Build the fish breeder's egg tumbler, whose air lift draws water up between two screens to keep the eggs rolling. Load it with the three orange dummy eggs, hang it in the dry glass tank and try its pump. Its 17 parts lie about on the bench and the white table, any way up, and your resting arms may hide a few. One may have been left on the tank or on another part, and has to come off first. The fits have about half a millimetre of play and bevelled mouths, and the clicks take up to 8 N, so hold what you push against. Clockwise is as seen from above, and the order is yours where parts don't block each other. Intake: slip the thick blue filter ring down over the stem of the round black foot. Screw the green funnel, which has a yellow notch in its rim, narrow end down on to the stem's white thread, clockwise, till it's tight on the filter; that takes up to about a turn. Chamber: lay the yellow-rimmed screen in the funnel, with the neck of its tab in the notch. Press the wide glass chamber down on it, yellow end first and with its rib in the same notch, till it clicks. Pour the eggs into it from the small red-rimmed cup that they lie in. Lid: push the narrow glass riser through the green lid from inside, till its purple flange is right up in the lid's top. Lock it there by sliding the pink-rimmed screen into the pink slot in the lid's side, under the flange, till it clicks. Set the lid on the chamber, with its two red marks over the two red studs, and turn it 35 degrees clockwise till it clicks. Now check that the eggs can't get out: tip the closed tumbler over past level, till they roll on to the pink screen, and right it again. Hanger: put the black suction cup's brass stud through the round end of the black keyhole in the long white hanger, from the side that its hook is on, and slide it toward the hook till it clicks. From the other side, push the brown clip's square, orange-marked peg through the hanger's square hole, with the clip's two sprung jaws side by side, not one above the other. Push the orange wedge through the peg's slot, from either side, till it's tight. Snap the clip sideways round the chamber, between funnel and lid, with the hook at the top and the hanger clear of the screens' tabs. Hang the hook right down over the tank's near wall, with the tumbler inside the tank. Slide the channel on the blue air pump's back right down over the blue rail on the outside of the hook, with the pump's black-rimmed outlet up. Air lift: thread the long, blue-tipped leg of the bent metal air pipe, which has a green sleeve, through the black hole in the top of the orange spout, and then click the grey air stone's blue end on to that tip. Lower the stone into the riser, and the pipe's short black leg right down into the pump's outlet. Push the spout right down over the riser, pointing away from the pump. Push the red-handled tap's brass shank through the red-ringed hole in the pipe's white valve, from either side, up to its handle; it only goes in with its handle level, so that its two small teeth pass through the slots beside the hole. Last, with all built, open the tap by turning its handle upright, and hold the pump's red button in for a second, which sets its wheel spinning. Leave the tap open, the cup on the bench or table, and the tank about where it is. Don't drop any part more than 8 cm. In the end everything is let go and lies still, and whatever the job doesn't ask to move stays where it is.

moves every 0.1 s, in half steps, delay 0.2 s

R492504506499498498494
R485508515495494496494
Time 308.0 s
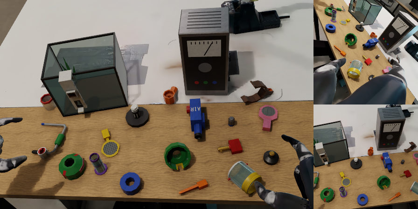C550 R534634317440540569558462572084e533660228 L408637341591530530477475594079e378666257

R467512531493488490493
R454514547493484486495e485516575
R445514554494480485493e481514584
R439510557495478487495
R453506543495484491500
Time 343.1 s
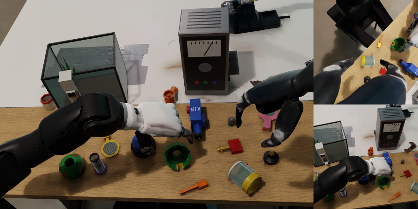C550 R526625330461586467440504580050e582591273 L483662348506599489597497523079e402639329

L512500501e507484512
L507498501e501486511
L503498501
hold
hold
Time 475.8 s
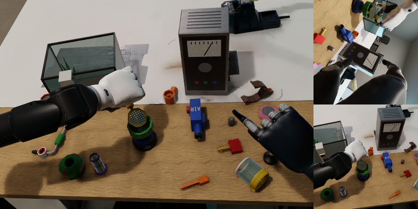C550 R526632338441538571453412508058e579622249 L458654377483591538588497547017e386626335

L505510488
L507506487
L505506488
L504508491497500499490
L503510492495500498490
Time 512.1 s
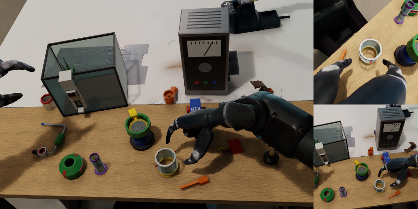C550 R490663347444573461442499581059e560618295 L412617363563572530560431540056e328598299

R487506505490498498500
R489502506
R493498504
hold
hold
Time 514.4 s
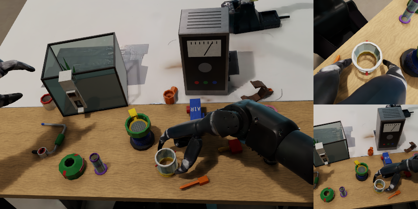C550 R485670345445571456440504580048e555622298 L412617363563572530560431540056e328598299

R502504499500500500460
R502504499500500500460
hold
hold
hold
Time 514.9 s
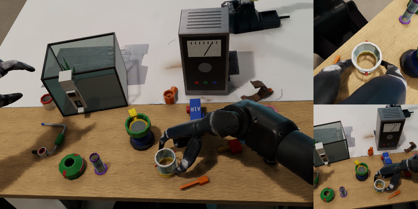C550 R484670345445571455440504580048e555622298 L412617363563572530560431540056e328598299

hold
R500494500
R500484500
R499460503
R497436508500502500490
R490412523503506501490
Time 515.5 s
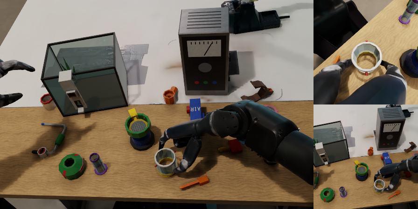C550 R484670344446571455440506580048e555621298 L412617363563572530560431540056e328598299

R484400533505508502490
R473398543505510502490
R466400552504514503490
R460416557504516503490e469472539
R452432555504514503490e460480539
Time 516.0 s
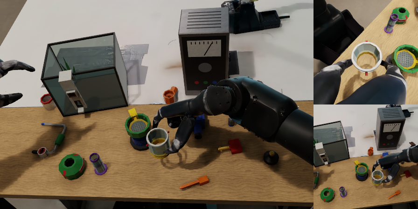C550 R482653351442571460448506585048e555614302 L412617363563572530560431540056e328598299

R459454538504508503490
R461478534503508501490
R465494537501512502490
R468500533501512502490
R474496520
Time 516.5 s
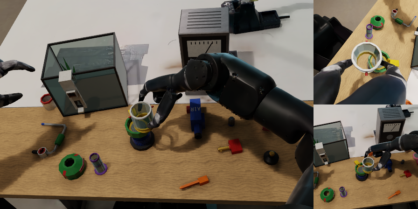C550 R473645362437571469460505592048e548611309 L412617363563572530560431540056e328598299

R481500512
R488506511501502502490
R489508508
R489506506501502502490
R491506505
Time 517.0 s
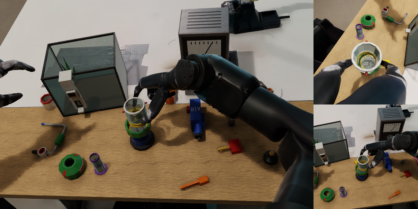C550 R470647366436571472465505593048e543613311 L412617363563572530560431540056e328598299

R493504504e498492505
R494506501e500490504
R497502499
R496492502
R496490502
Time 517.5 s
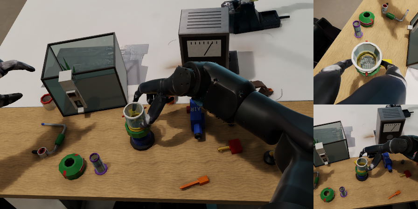C550 R469652367436571472465505594048e542614311 L412617363563572530560431540056e328598299

R496488502
R496488502
R496488502
R496488502
R498490501
R498494501
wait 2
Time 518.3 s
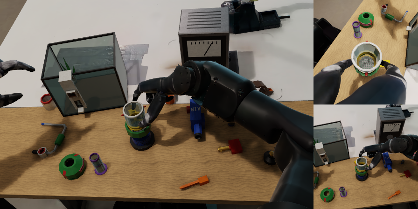C550 R469651367435571472465504594048e542613312 L412617363563572530560431540056e328598299

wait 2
R502502499500502500490
R503504501500504500490
R505510502
R505514502500504500490
R503516501
R502518499
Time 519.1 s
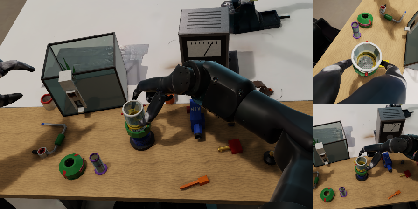C550 R469651367434571474466503594048e542613311 L412617363563572529560431540056e328598299

R502516499
R502514499
R502510499e501494502
R502508499e501492502
R504506500
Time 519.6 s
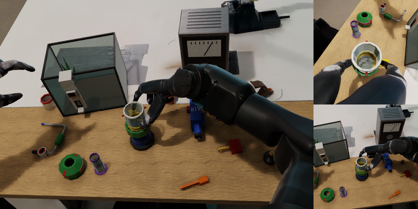C550 R468653367434570474467503594048e542614311 L412617363563572529560431540056e328598299

R504504503
R503504501
R503504501
R503504501
hold
R503504501
hold
R502504499
R502506499
R502510499501502497490
R503514496
R504516495498502496490
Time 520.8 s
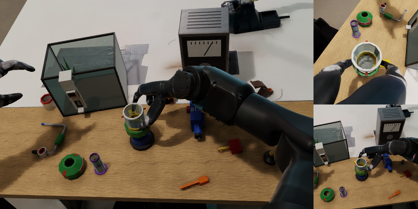C550 R468653367434571475467503594048e542614311 L412617363563572529560431540057e328598299

R506520495495502496490
R508520494495502496490
R509522495495502496490
R509522495495504496490e503494501
R509520495495504496490e503494501
R507510496
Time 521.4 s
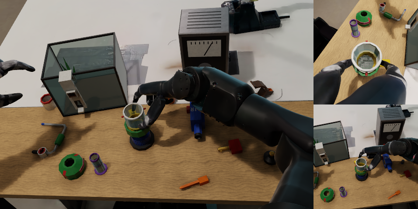C550 R468655367435571475468504595048e542614311 L412617363563572529560431540057e328598299

R506508499
R506508499
R506506499
R506506499
R504506498
R504506498
R504506498
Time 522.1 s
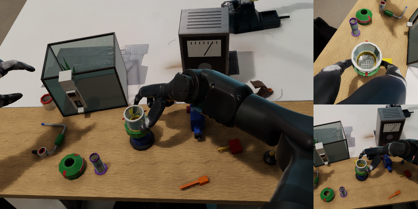C550 R468655367435571475468504595048e542613311 L412617363563572530560431540057e328598299

R504506498
R504506498
R504506498
R504506498
R504506498
R504506498
R504506498
R502502499
R500500500
R500500500500500500514
R500500500500500500513
R500502500500500500509
R496496497
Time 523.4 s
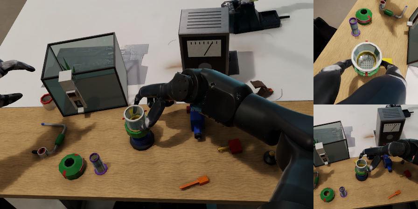C550 R469656367435572475469505595050e542613312 L412617363563572530560431540057e328598299

R489490497
R490490498
R490492498
R492492497
R493492499
R496494500
R496496500
hold
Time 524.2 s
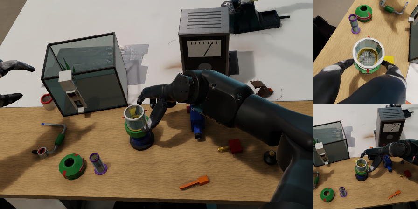C550 R470656367436572475470506595051e543613311 L412617363563572530560431540057e328598299

hold
R504492503 L496504505495496498500
R511486503 L494508510491494496500
R524474508 L484518522485488492500
R537460510 L478528532477484490500
R550448505500502500500 L477538537474480489500
R558444499 L477542537473480487500
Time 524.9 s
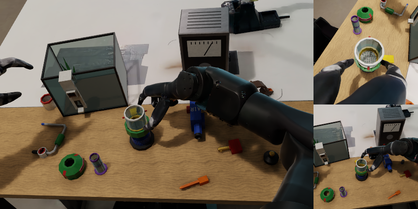C550 R472654367435571474469506595051e544611311 L410618365564571528555432548057e328599299

R546460498 L485532524479488491500
R546460494501504502500 L487532523483488493500
R551454485 L484534526479484491500
R552458486e543456479 L486536525479486491500
R555458489e544450477 L486538525479486491496
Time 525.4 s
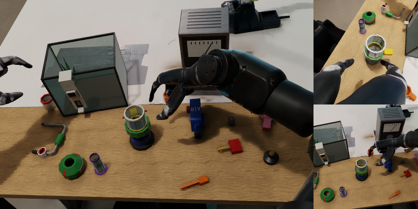C550 R482643365433570474469507595051e553605308 L405625373567570524541438567057e330603300

R559450487502502499500 L484542529477484490500
R553454488 L484536526480488492500
R554456487 L486538525481488490500
R554452483 L484540529478484489500
R549454486 L488538524479486491500
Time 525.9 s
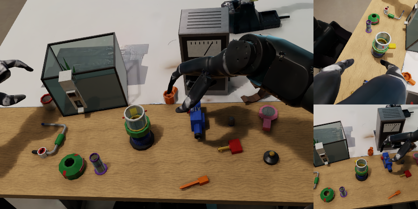C550 R493633361432569474470507595051e563596301 L401634379570569520527449582057e332608302

R552454486 L489538526479486491500e516532510
R554450483503500496500e531450465 L486542530478486489500e519536510
R552454486e529452469 L487536527483486489500
R554452487504502495500 L485546528479484491500
R556450482504502495500 L484554533476482488500
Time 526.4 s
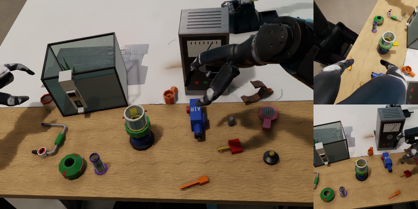C550 R505621356433569474470506595051e571588294 L396644387573566517510464593057e336614304

R541462488 L489538526481488490500
R529472494 L492538527483488489500
R520480494501500497500 L489542531480486488500
R516484496 L492540527482488491500
R509490500 L496532522485490492500
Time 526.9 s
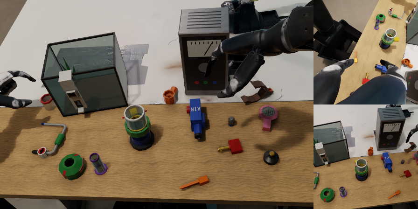C550 R514614352434571475470506595052e575582288 L391655393577562515494482598057e340619307

R504494500 L498526522487492493500
L499524519490494494500
L501518515493494495500
L504514512493496495500
Re499484498 L505510509495498496500
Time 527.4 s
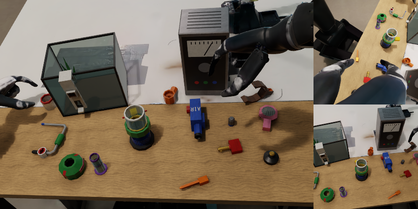C550 R515613352435571475470506595052e575581287 L388663398578561515486493599057e344623311

Re499484498 L502508508495498496500
R502498504 L504508507495498496500
L505508509495498496500
L506510508495498496500
L507504505
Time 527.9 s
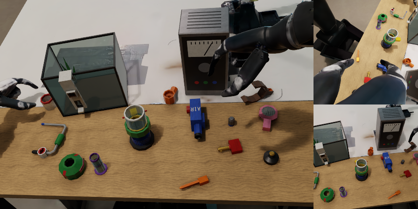C550 R515613352435572474470507595052e575579287 L387666400579560515483498598057e346624312

L508500503
L508496503
L510496502
L510496502
L507496501
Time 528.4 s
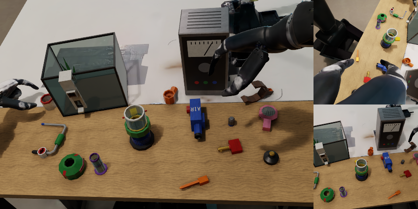C550 R515613352435572475470506595052e575579287 L387667400579559515482499598057e347625313

L505498502
hold
hold
hold
hold
